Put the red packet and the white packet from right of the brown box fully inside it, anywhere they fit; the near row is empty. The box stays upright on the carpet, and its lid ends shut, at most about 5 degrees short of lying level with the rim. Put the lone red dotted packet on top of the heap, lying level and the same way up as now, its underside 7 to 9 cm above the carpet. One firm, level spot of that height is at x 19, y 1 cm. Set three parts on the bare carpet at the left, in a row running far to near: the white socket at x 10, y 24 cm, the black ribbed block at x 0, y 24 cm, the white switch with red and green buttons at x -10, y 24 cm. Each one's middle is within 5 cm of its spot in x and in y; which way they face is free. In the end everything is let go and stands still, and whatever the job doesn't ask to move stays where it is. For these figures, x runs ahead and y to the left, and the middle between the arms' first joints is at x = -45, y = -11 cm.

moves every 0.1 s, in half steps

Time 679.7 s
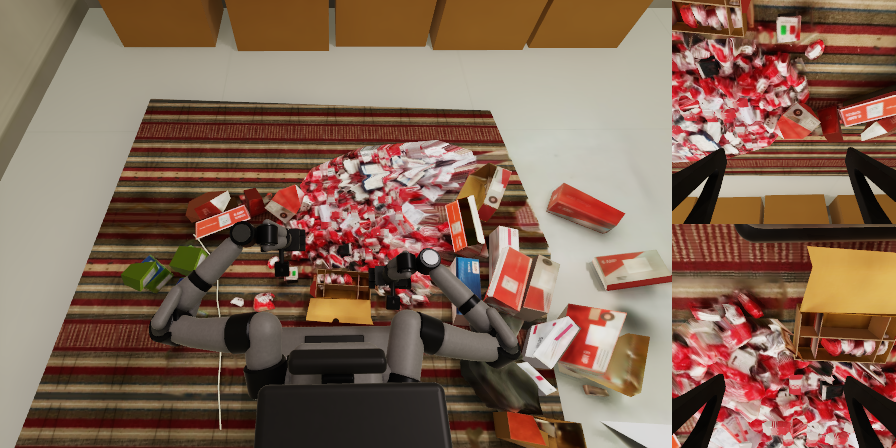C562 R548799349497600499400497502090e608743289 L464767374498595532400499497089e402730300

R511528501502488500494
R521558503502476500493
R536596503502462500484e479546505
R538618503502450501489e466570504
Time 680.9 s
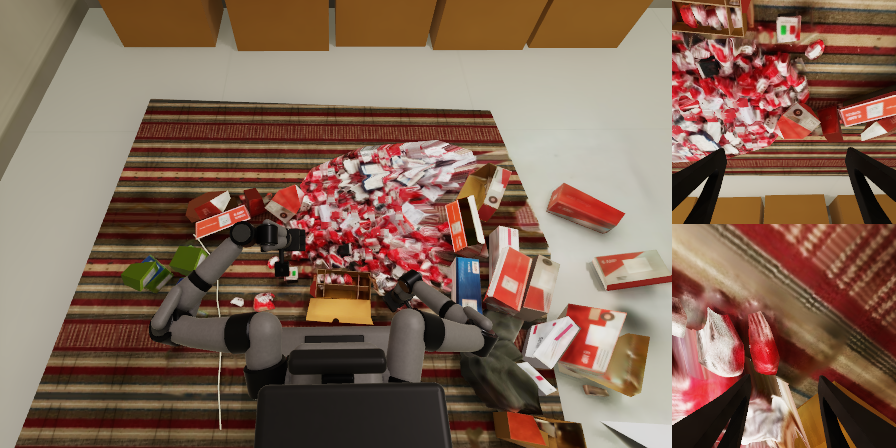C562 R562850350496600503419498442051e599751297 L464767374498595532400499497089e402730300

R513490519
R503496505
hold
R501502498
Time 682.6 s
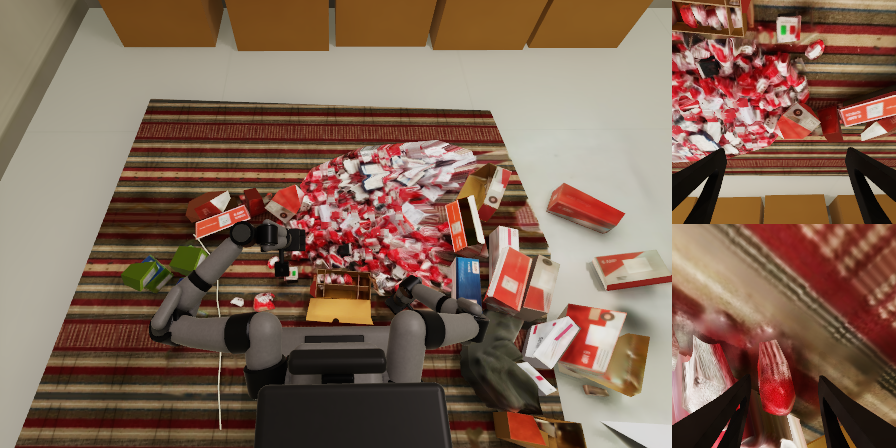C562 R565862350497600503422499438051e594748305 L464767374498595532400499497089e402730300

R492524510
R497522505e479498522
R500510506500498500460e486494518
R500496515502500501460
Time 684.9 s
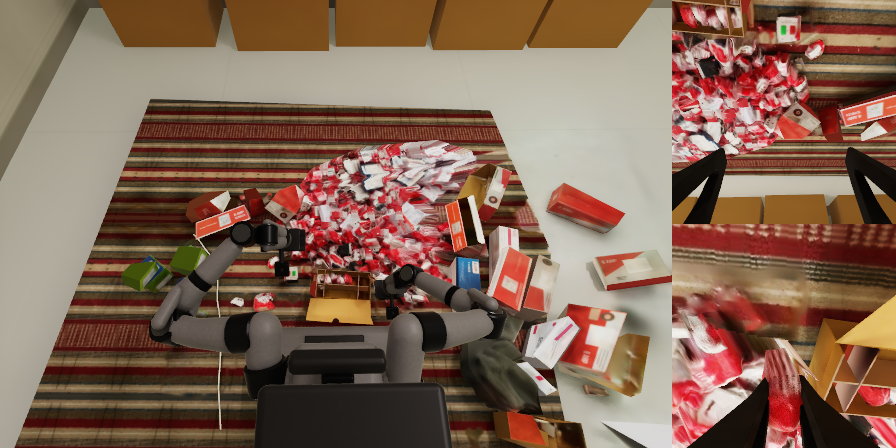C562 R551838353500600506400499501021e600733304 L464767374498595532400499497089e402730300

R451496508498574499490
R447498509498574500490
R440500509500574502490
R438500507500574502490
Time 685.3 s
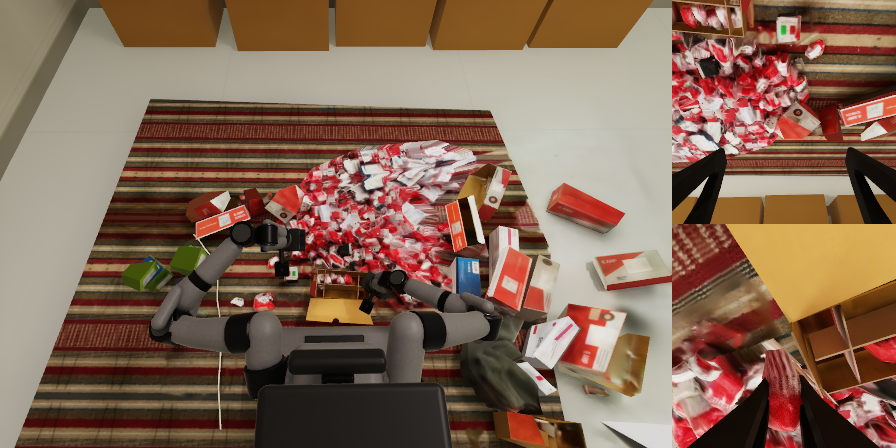C562 R541838356503600506415499553021e598739304 L464767374498595532400499497089e402730300

R437500505498574500490e479566499
R438500507498574500490e470574503
R435502504497574503490
R433504502497572505490
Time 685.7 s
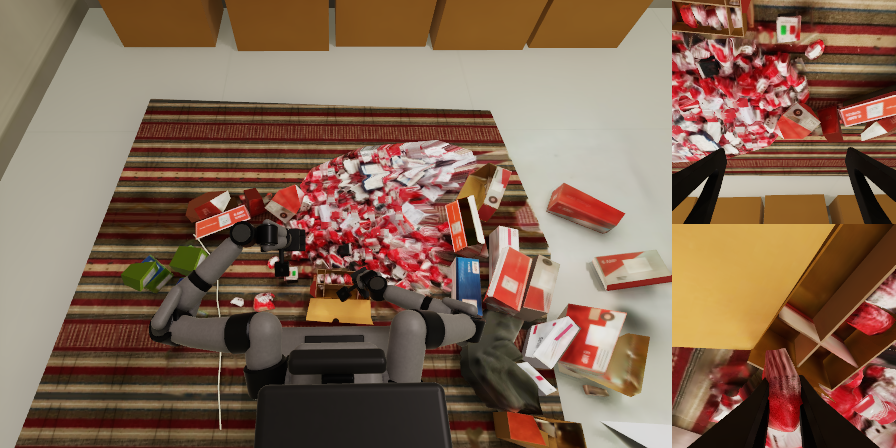C562 R531838358506600503456500590020e591752305 L464767374498595532400499497089e402730300

R430500507499572504490
R431512511500570502490
R433526511500568500490
R448540505499538502490
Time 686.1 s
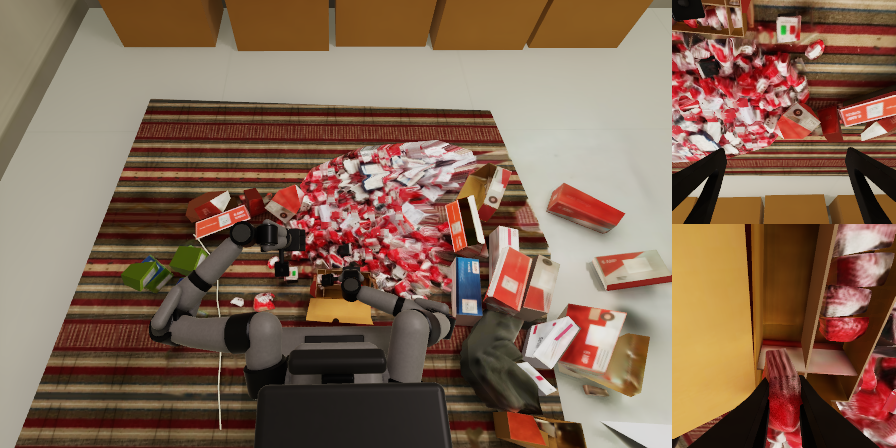C562 R519841360506600500502500600020e577765309 L464767374498595532400499497089e402730300

R462542503499510502490
R490528502
R500510502
R500498506
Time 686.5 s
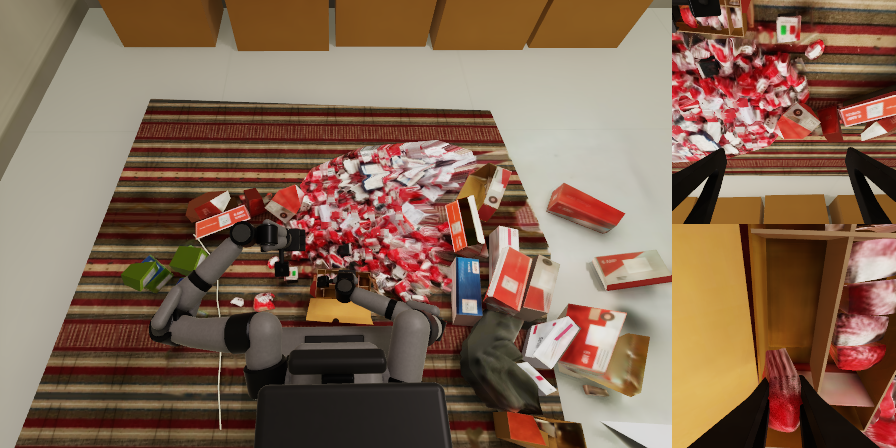C562 R516847359506600498505502600020e572769309 L464767374498595532400499497089e402730300

R500498506
R500496506
R500496508
R500498506
hold
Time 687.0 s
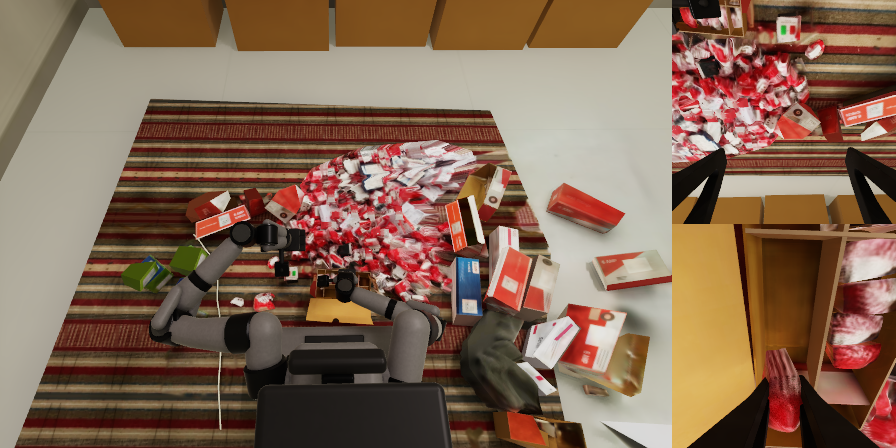C562 R516846360506600499505501600020e572769309 L464767374498595532400499497089e402730300

hold
hold
R498510500
R497520503
R499534502
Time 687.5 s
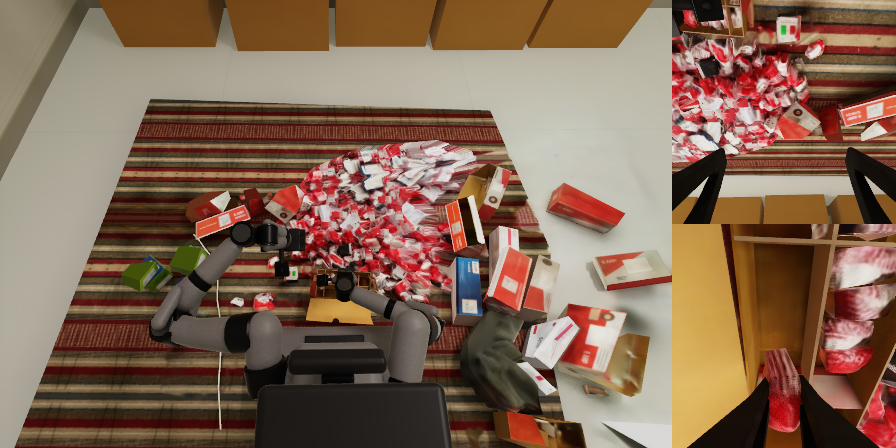C562 R515848361505600500505500600020e571770309 L464767374498595532400499497089e402730300

R501546496
R500552494
R500550494
R498542492
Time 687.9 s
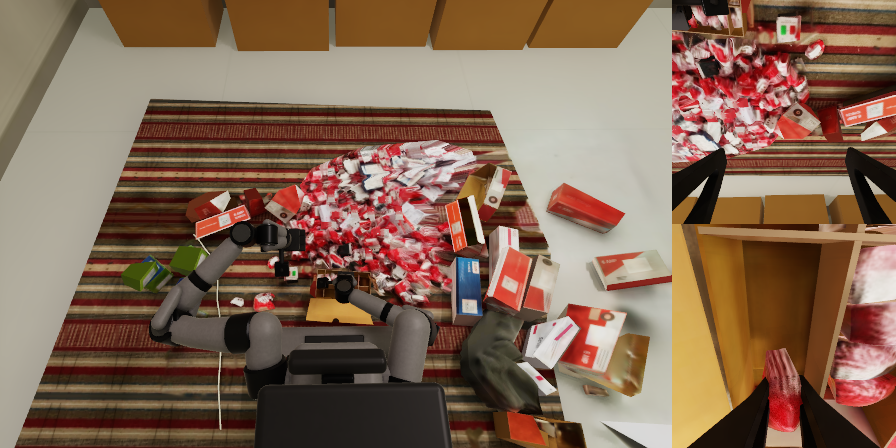C562 R516857361506600500505500600020e568774307 L464767374498595532400499497089e402730300

R499532494
R499518496498500500514
R501508498498500500509
R501504498500500500508
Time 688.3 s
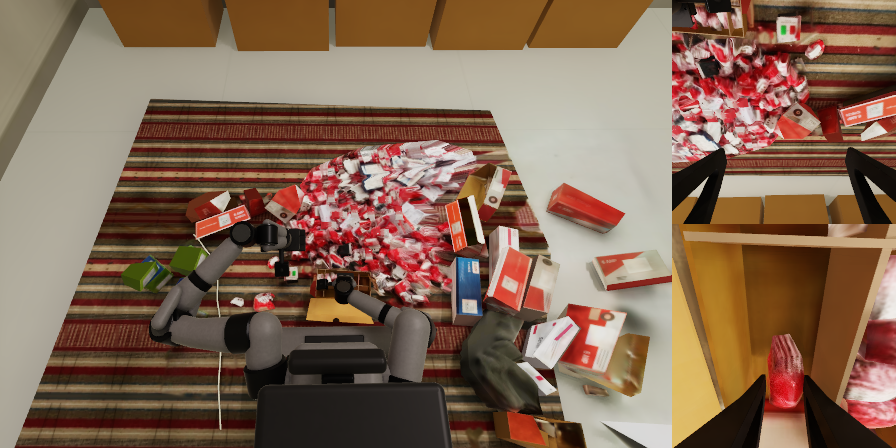C562 R515860361505600500504500600028e567775306 L464767374498595532400499497089e402730300

R503504497
R503504497
R503504497
R503502497
R503502497
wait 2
R501484498
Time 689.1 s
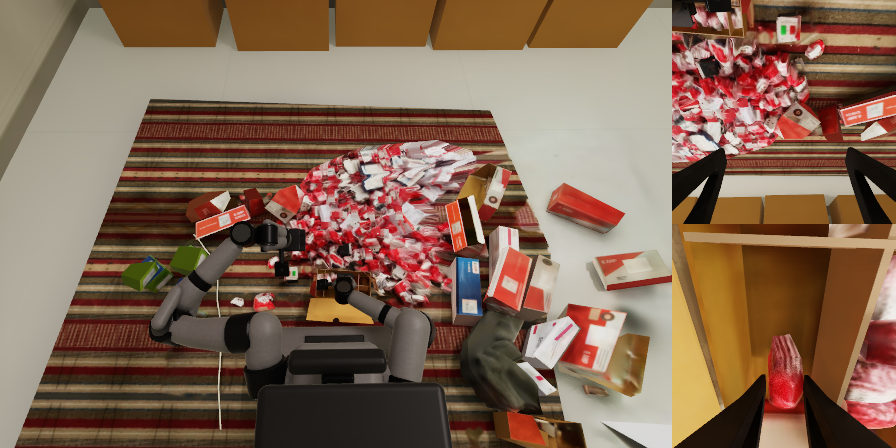C562 R515860361505600500505500600028e567775306 L464767374498595532400499497089e402730300

R500466498
R500428498
R499396504
R543404508
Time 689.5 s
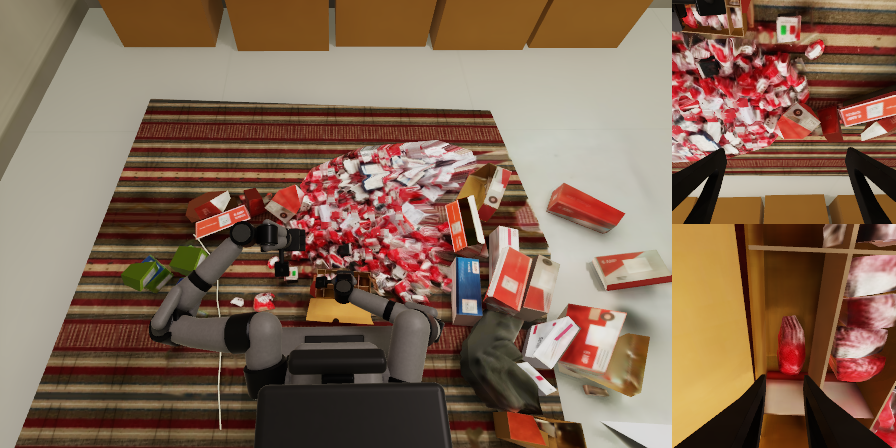C562 R515846360504600500504500600028e573769308 L464767374498595532400499497089e402730300

R589428502500500502500
R634470493498504499506
R644498482496502499506
R639508478496500501507
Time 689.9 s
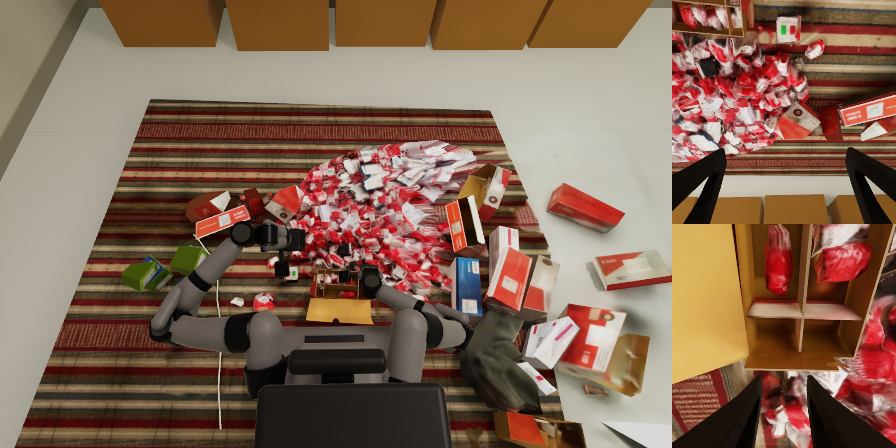C562 R539838361503600501505499600034e590760301 L464767374498595532400499497089e402730300

R637506478
R637506480498500500505
R633506481
R625516479
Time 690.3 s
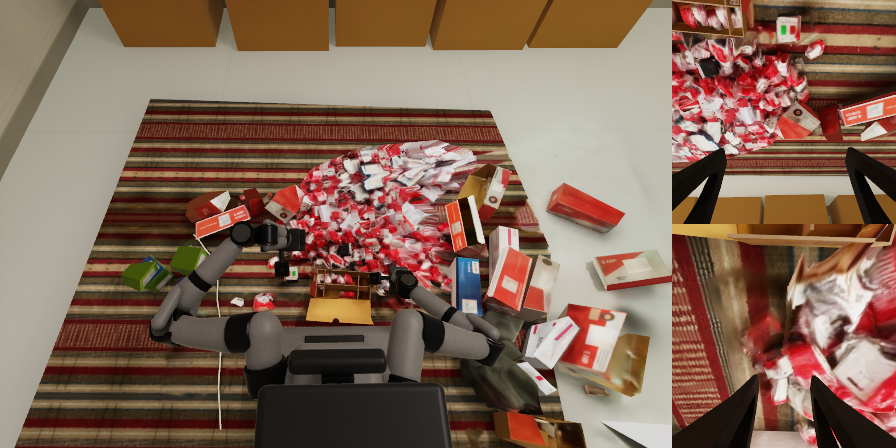C562 R566839360502600501505499600039e603750291 L464767374498595532400499497089e402730300

R615524481496500501500
R601540485
R593550485
R565548486499502502500
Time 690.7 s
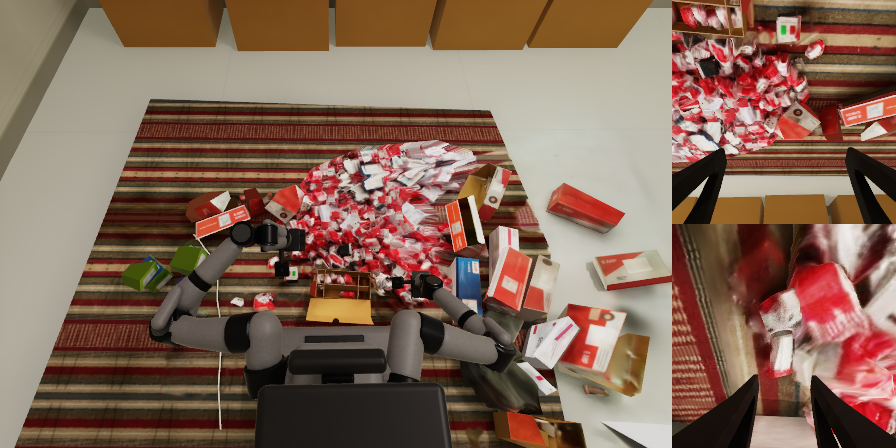C562 R585846358501600500505500600039e607746287 L464767374498595532400499497089e402730300

R545540491
R524520496e498516492
R506506500
R489502497
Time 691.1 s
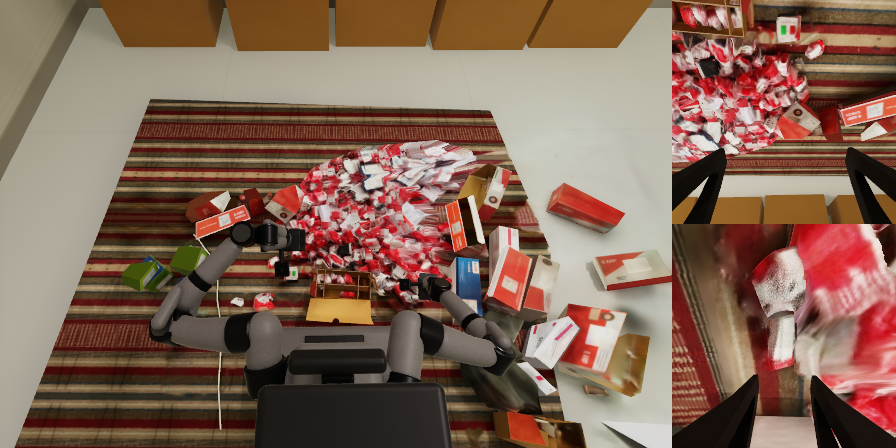C562 R591850357501600501507499600039e607747286 L464767374498595532400499497089e402730300

R489502497
R491500498
R491500498
R493500498
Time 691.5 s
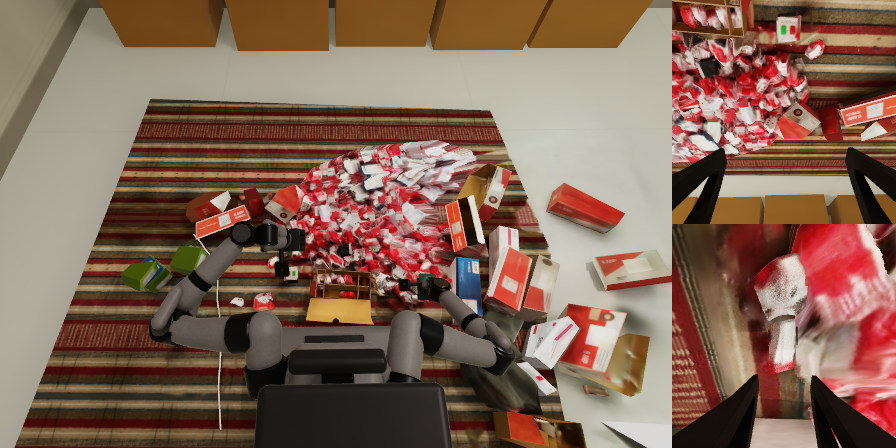C562 R590850357500600501507499600039e607748285 L464767374498595532400499497089e402730300

R496500499
hold
hold
hold
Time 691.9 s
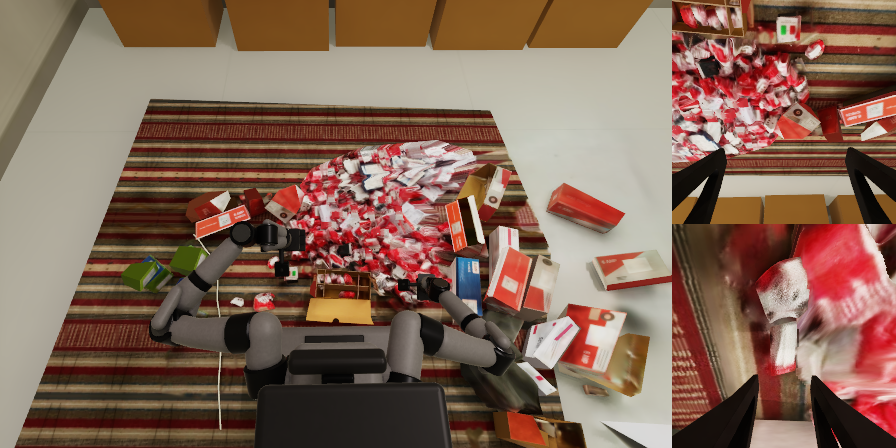C562 R590850357500600500506500600039e606748285 L464767374498595532400499497089e402730300

hold
R499516496
R497532495
R496550493
R498556490
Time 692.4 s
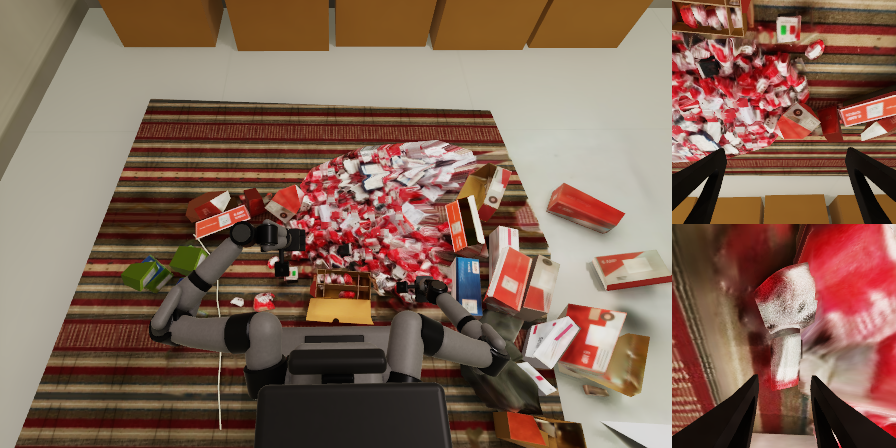C562 R589856356500600500506500600039e605752285 L464767374498595532400499497089e402730300

R499546494
R500536500
R503526503
R502522501
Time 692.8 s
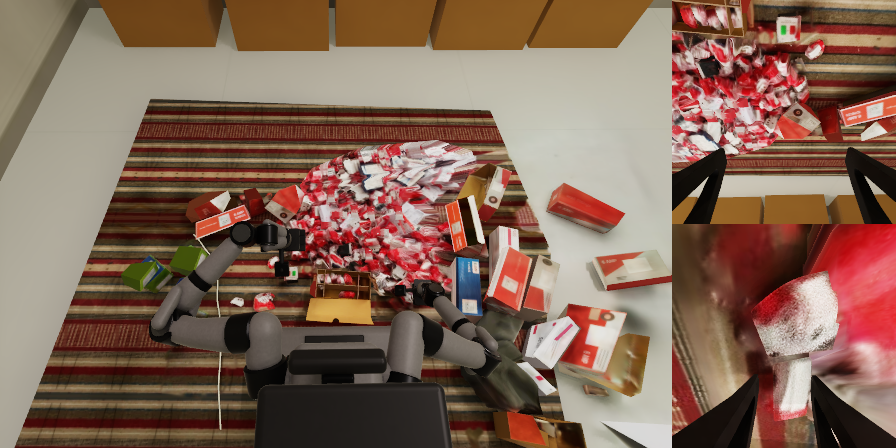C562 R588863356500600499506501600039e602757286 L464767374498595532400499497089e402730300

R503512503502502500462
R504506501502502500462
R507502502502500500477
R506502500501500498483
